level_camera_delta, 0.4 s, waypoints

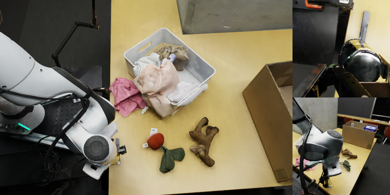R -154 933 201, -5 99 16, 97 0 25, 56. Camera 1041, 0 89 45, 100 0 0

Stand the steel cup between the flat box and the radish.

R585522537502501500460
